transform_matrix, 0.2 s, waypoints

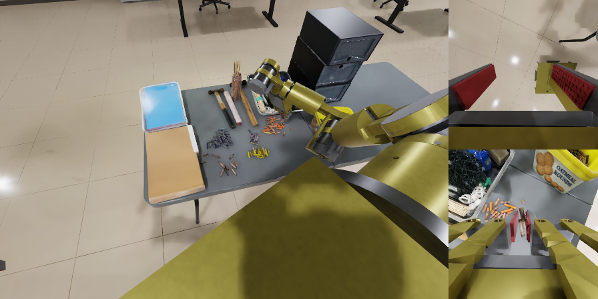R 439 -681 137, -7 -45 -89, -100 -2 9, 12. L 411 436 251, -1 0 -100, 0 -100 0, 83. Base. Head -35 54. Camera 51 -38 824, 47 -34 -81, -58 -81 0
right matrix: 0.053 -0.996 -0.070 0.439 -0.894 -0.016 -0.449 -0.681 0.446 0.086 -0.891 0.137; gripper: 0.012
left matrix: 1.000 -0.001 -0.009 0.411 -0.001 -1.000 -0.001 0.436 -0.009 0.001 -1.000 0.251; gripper: 0.083
base: 0.000 0.000 0.000
head: -0.618 0.949

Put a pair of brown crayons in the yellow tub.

right matrix: -0.192 -0.972 -0.133 0.426 -0.841 0.233 -0.488 -0.752 0.505 0.018 -0.863 0.176; gripper: 0.000
left matrix: 1.000 0.000 -0.009 0.411 0.000 -1.000 -0.001 0.436 -0.009 0.001 -1.000 0.251
base: 0.000 0.000 -0.003
